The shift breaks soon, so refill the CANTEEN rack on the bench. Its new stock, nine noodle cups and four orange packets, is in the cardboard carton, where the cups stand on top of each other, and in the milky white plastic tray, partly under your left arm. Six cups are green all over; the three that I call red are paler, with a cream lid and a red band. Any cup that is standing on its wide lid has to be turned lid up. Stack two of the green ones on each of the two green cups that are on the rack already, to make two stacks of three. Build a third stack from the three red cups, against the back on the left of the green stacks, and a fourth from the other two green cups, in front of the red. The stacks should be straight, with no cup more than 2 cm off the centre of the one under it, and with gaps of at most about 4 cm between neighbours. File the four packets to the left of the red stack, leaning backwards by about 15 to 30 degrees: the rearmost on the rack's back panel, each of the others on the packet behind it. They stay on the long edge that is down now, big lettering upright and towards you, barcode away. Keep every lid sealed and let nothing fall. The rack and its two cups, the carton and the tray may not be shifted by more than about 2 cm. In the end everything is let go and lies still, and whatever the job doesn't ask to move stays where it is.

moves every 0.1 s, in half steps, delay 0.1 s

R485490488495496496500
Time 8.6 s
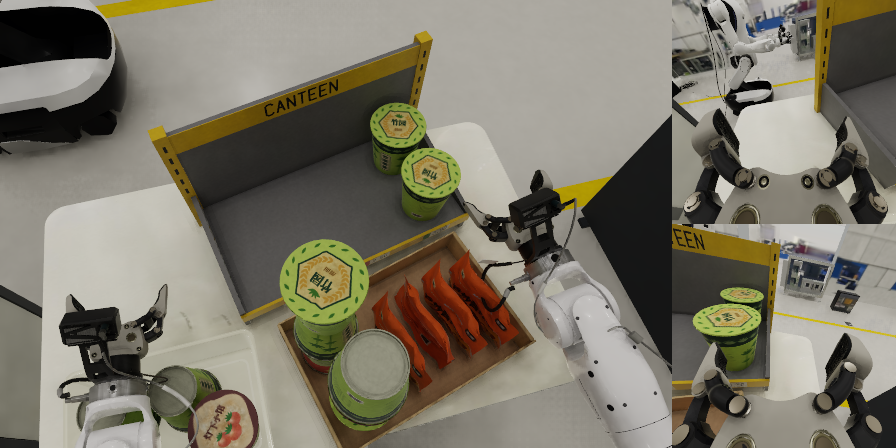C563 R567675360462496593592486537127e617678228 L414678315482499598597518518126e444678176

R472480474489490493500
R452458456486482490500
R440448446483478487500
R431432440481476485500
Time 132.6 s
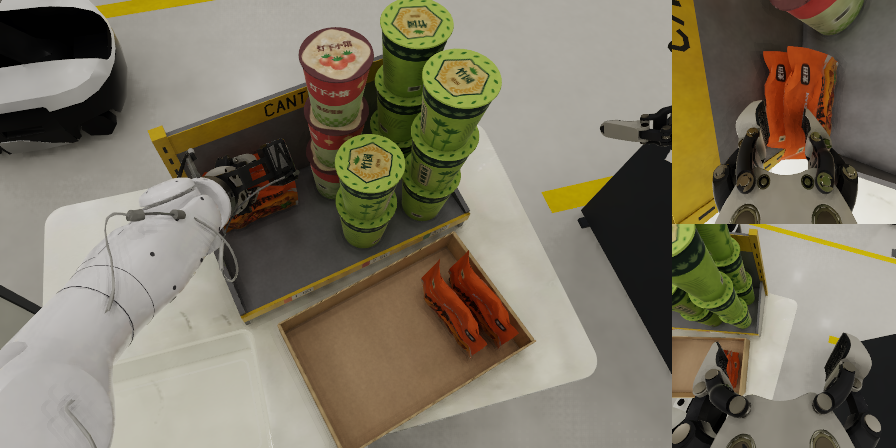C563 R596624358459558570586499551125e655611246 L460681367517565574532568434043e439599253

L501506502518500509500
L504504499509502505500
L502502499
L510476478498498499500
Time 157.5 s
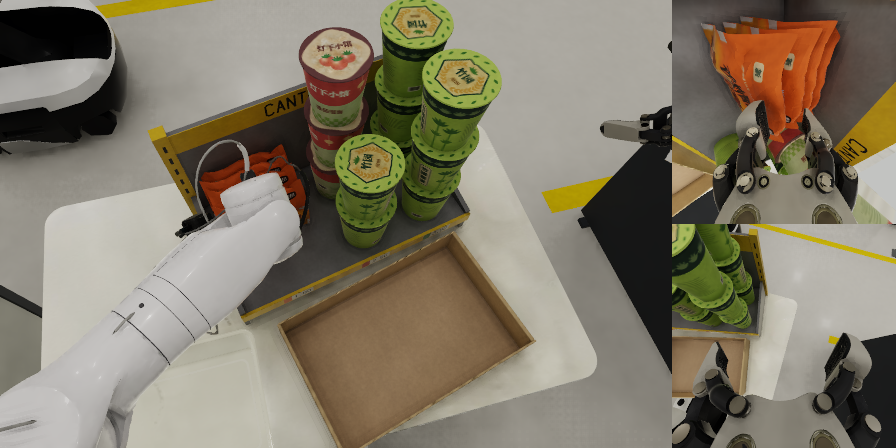C563 R596624358459558570586499551125e655611246 L464681357479573565467432566044e435619252

L499506504518502511500
L499508504509502505500
L504492493
L510480478
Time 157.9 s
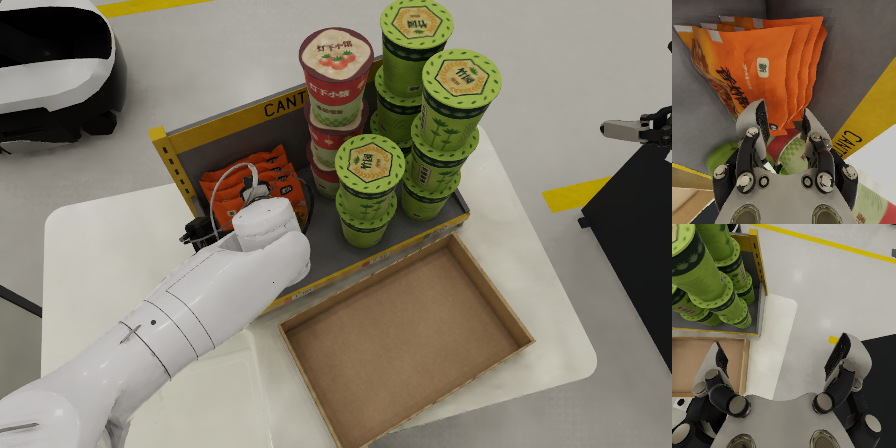C563 R596624358459558570586499551125e655611246 L463681357476566571471425559044e432619250

L509450451
L503424426
L476416415e426478443
L453424413e419482426
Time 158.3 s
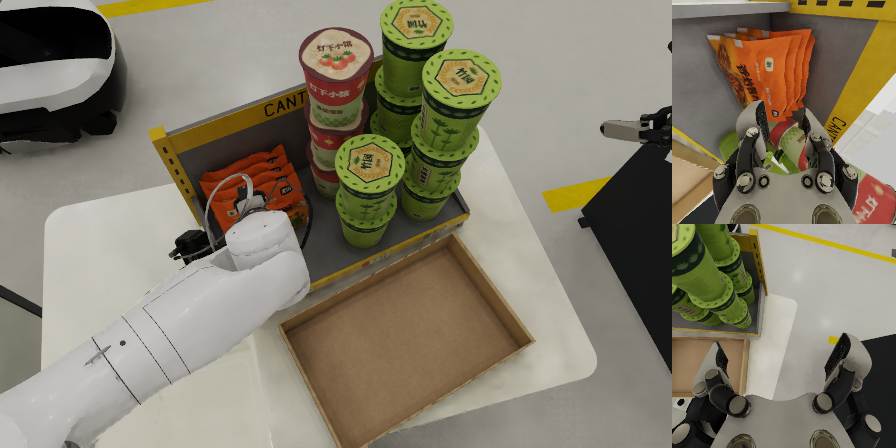C563 R596624358459558570586499551125e655611246 L462668344476566571471425560044e423615243

L428434414
L426438414
L417440417
L412444420
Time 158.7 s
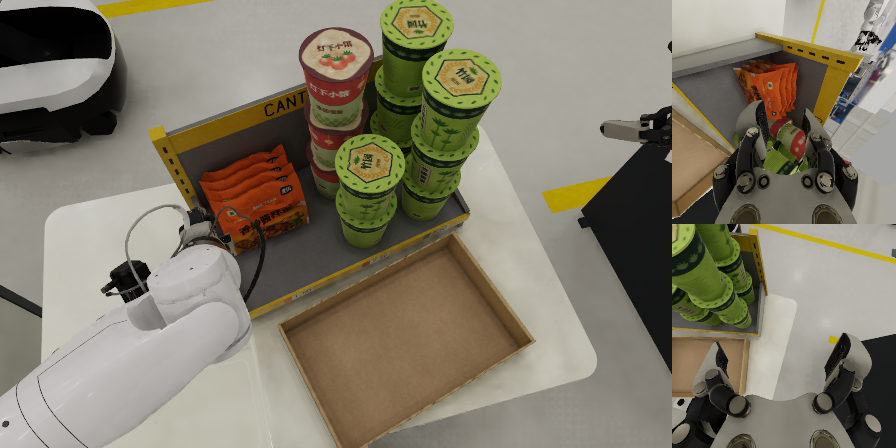C563 R596624358459558570586499551125e655611246 L448658328476566571471425560044e409611227

L407446423
L406448425
L415454433
L425460442
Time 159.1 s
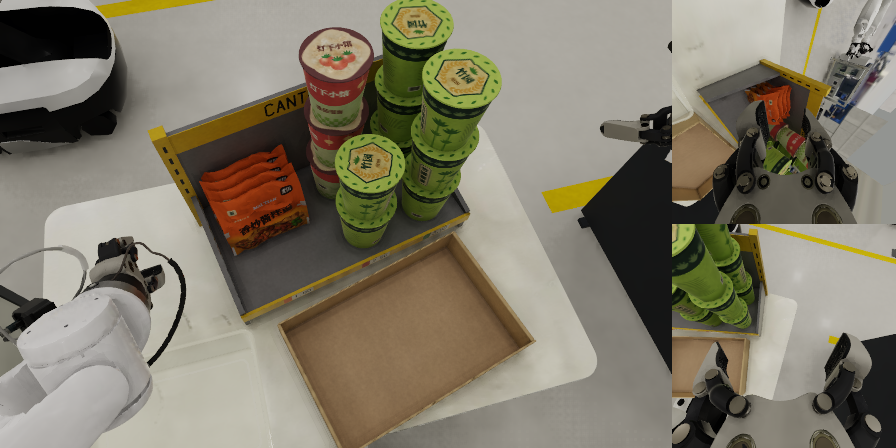C563 R596624358459558570586499551125e655611246 L426647311476566571471425560044e400609202

L446472456
L459478468
L483488485
L495494496
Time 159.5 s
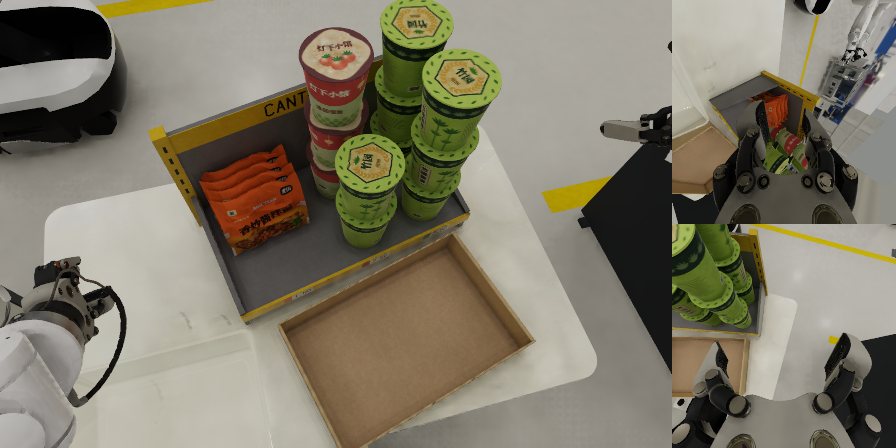C563 R596624358459558570586499551125e655611246 L417643304475566571471425559044e398610190

hold
hold
hold
hold
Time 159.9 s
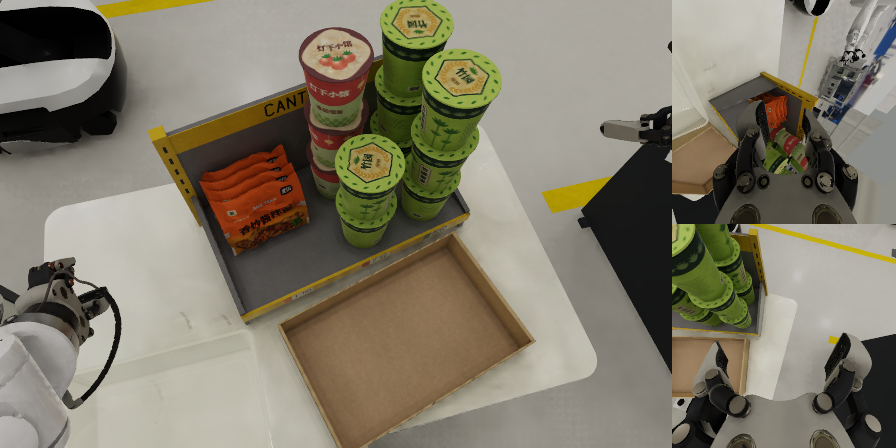C563 R596624358459558570586499551125e655611246 L417642304476566571471425559044e398610189

hold
hold
hold
hold
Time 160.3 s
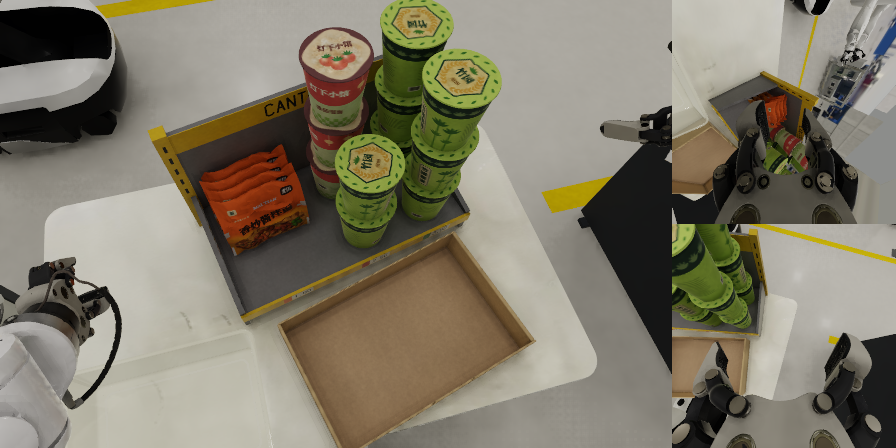C563 R596624358459558570586499551125e655611246 L417642304476566571471425559044e398610189

hold
hold
hold
hold
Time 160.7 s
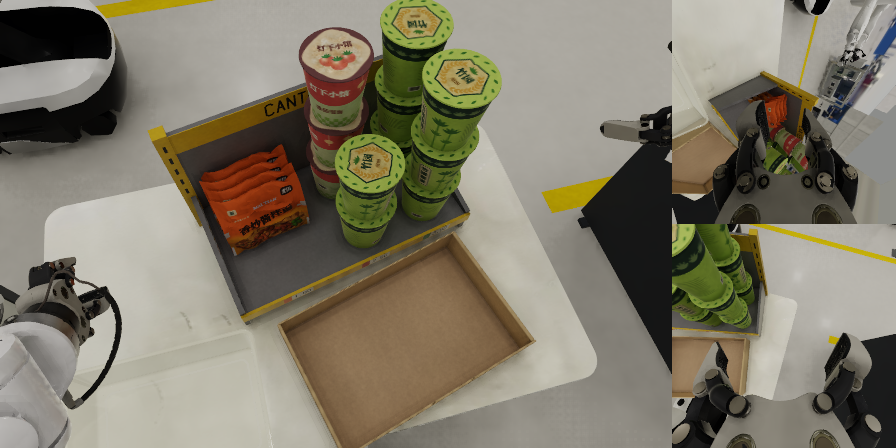C563 R596624358459558570586499551125e655611246 L417642304476566571471425559044e398610189

done
